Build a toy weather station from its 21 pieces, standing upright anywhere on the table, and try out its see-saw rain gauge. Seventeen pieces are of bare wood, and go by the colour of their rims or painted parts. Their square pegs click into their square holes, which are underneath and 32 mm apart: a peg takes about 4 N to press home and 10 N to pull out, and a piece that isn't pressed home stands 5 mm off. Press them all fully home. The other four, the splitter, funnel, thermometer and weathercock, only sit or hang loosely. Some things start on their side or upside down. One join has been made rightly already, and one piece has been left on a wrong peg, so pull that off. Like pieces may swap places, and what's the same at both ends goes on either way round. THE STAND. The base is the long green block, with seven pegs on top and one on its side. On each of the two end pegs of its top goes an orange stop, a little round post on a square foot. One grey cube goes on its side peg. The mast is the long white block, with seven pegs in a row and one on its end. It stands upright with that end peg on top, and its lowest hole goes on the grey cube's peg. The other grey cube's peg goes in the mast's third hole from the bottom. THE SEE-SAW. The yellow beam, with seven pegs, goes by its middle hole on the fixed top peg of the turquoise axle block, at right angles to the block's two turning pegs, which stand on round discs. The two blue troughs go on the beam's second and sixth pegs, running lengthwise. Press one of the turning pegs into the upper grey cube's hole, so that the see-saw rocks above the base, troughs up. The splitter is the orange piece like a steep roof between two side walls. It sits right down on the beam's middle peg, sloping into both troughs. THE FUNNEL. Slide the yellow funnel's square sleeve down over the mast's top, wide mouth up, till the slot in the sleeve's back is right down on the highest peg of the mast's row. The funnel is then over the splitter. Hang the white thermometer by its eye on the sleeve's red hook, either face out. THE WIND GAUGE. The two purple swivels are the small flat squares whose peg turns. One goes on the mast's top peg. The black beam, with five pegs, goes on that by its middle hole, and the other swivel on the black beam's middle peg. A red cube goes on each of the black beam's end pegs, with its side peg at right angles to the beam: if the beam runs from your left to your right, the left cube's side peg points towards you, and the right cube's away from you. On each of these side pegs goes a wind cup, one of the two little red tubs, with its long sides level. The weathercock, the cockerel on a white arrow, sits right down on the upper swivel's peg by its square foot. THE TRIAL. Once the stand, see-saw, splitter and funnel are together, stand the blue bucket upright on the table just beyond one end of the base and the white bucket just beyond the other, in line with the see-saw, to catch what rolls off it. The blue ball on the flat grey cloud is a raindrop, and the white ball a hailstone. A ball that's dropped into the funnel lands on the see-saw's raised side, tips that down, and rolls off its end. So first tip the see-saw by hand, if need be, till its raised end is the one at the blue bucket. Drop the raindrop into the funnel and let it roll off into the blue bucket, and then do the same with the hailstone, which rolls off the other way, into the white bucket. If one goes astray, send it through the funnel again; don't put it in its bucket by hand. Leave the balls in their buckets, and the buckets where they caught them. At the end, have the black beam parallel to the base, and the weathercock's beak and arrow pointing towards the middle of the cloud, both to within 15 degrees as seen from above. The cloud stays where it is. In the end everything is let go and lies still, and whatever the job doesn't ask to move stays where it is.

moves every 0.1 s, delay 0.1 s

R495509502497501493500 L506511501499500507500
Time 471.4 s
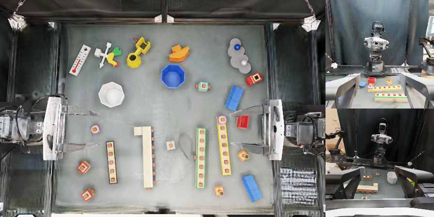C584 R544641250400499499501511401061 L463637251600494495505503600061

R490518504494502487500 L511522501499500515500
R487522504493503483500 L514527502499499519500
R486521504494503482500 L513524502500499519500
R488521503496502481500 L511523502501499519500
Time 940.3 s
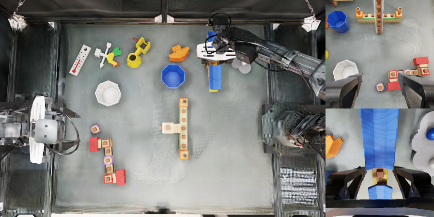C584 R550709315500600501400500500054 L446652252558581499502500600055

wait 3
R498490503501500501500
R494479506503500503500
R494470506503500503500
R494465506503500503500
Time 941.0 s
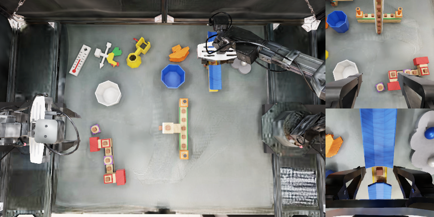C584 R550706315499600501400499501055 L446652252558581499502500600055

R496468503501501502500
R498470503500501501500
R499477503
R499482504499500501500
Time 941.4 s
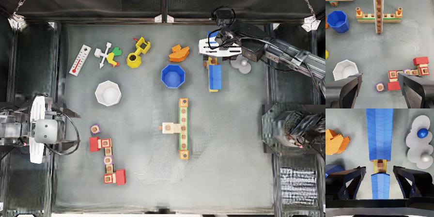C584 R550698315499600501400499501055 L446652252558581499502500600055

R500495503
R500504502499500500500
R501505503
R502504502
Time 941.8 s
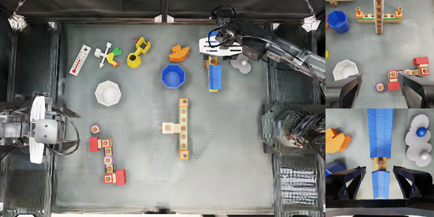C584 R549697314499600500400499501055 L446652252558581499502500600055

R502502502
R501501503
R501501503
R502500502
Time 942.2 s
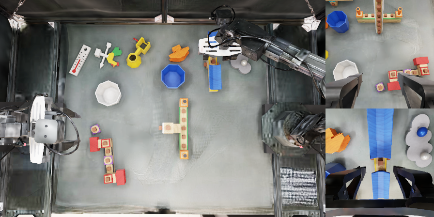C584 R550697314500600500400500501055 L446652252558581499502500600055

R501499502
hold
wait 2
R500508501
R500516502
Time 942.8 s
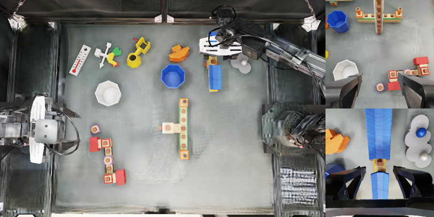C584 R550698315500600499400500501055 L446652252558581499502500600055

R500524501
R501528500
R502525499
R502519499
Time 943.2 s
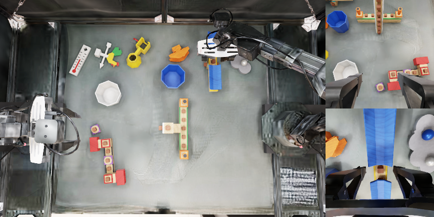C584 R550705316499600500400499501055 L446652252558581499502500600055

R501510498500499500462
R501505498500499500462
R501503498500499500476
R502503498500500500487
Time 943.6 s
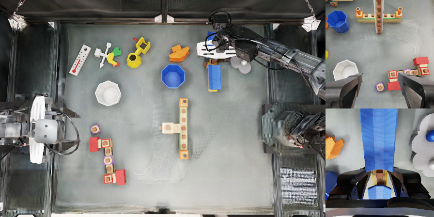C584 R550708316499600500400499500031 L446652252558581499502500600055

R501502498500500500487
R501503497499500499487
R501502497
R501501498
